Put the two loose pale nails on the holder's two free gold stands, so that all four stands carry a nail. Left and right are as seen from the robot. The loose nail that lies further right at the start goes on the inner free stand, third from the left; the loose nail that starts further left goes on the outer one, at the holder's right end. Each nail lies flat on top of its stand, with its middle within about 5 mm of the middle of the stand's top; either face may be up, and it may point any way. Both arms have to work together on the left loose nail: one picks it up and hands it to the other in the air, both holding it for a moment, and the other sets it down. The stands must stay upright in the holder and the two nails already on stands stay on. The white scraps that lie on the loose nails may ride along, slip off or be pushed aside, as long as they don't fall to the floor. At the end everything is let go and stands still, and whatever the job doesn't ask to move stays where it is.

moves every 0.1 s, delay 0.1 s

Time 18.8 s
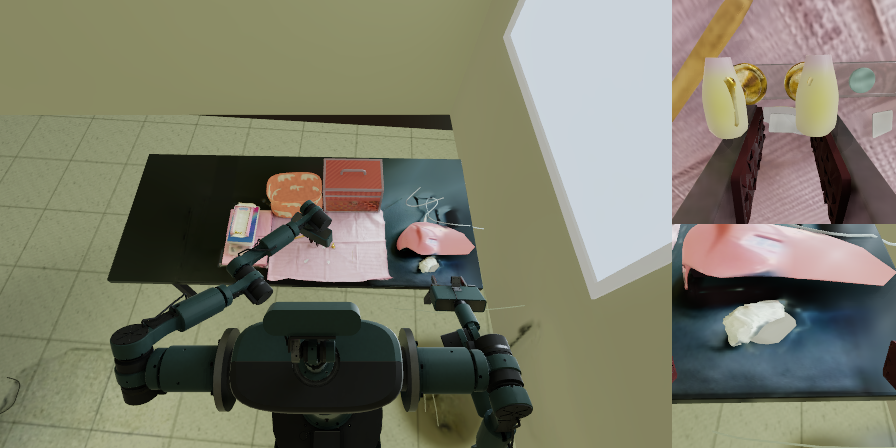C562 R592797356500561579600503498086e602780231 L478825402503600505585500448019e434741339

L500500500500500500495
L500500500500500500495
L500500500500500500505
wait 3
L499496498
L497492496
L494477491
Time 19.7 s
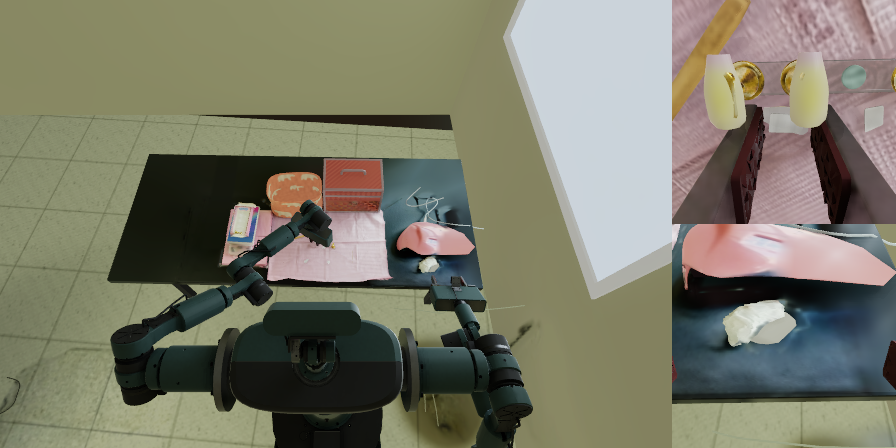C562 R592797356500561579600503498086e602780231 L478824402504600505585499448019e433743338

L493462487
L495478492
L499496498
hold
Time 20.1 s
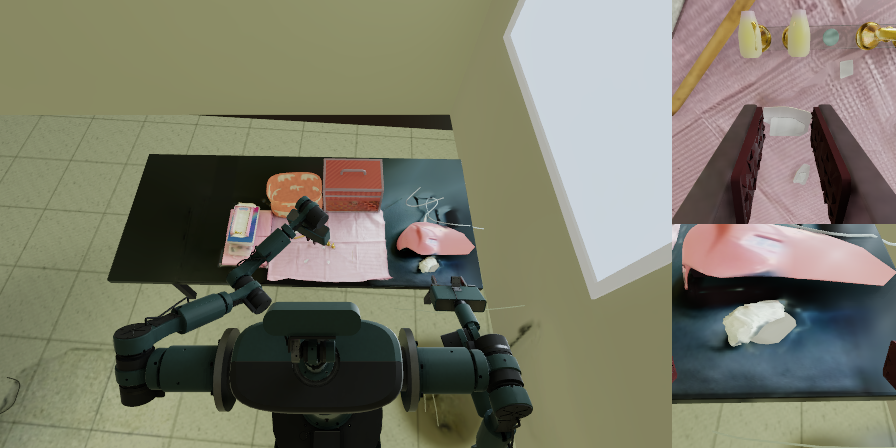C562 R592797356500561579600503498086e602780231 L475813399504600505585499448019e431751335

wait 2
L500500500500501500500e500500500
L501500500500504500500e500500500
L503500500501508500500e500500500
L505500500501512500500e500500500
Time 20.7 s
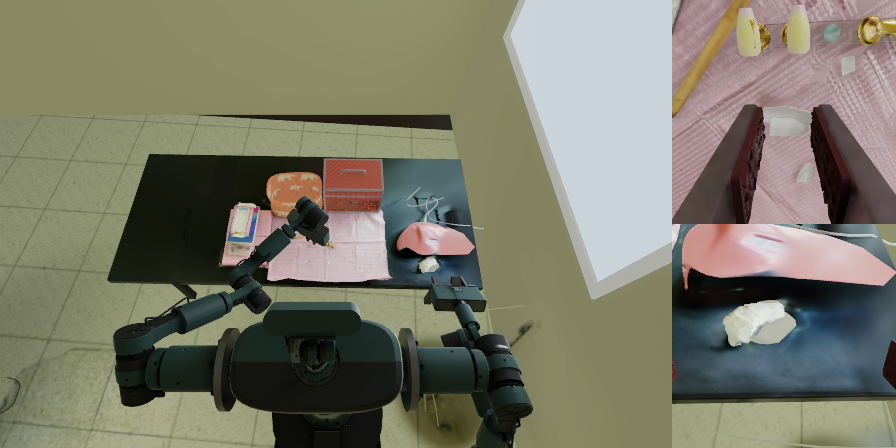C562 R592797356500561579600503498086e602780231 L475814398504600505583500444019e431751335

L506500500501515499500e501499500
L506499501501518499500e501500500
L507499501502521500500e501499501
L508500500502522500500e500500500
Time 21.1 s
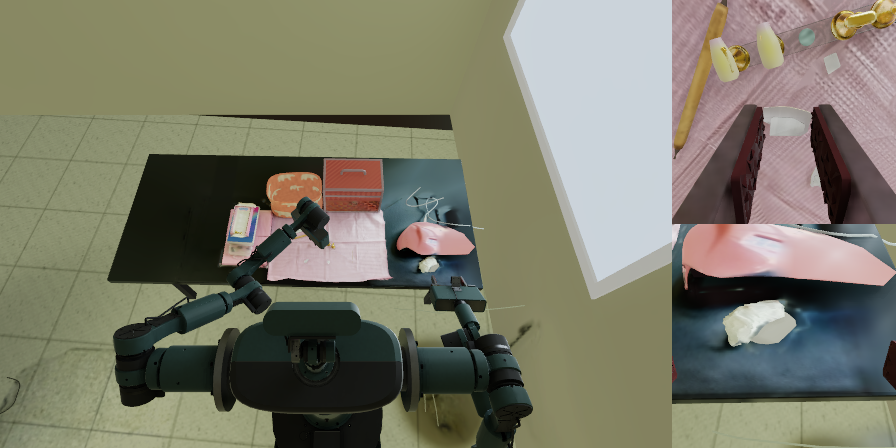C562 R592797356500561579600503498086e602780231 L478814399505600505566501425019e432751335

L508500500502523500500e501499500
L509499500503524500500e501500500
L509499500503525499500e501500500
L509499500503525500500e501499500
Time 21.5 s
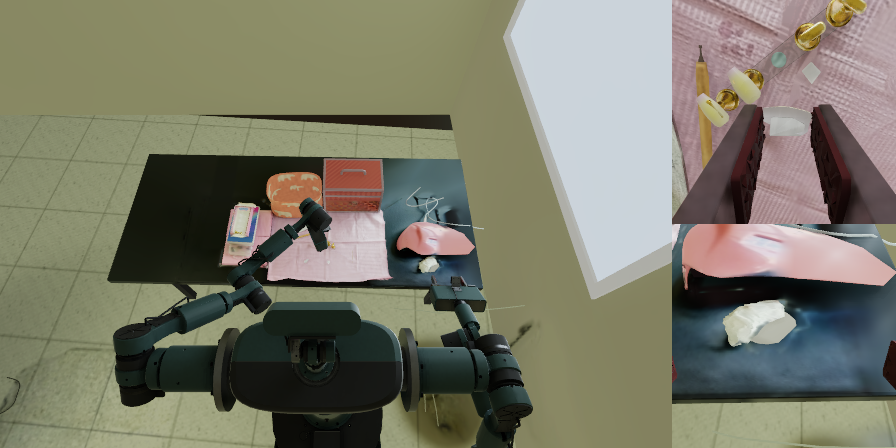C562 R592797356500561579600503498086e602780231 L481813399508599507534504406019e432750335

L509499500503524500500e501497501
L508499500503524500500e501498501
L508500500502522500500e501498501
L508499500502520500500e501497501
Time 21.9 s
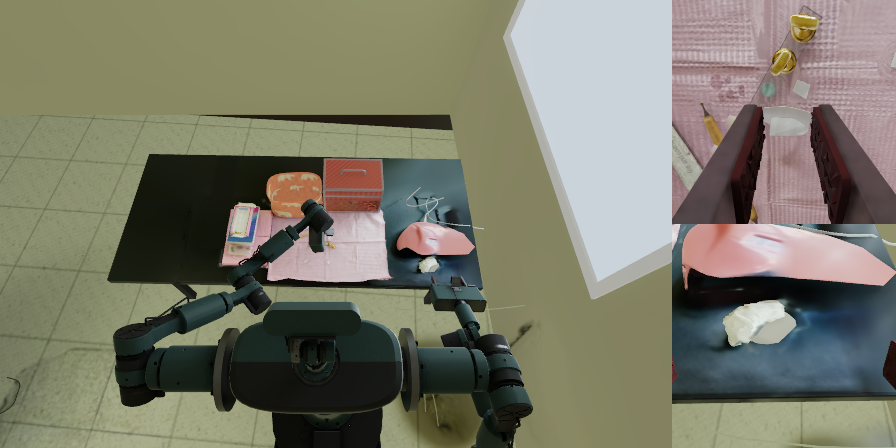C562 R592797356500561579600503498086e602780231 L485813399510599508497508400019e432750335

L507498500503518500500e501499500
L505499500503516500500e500500500
L504500500502513500500e500499500
L503500499501509500500e501498500
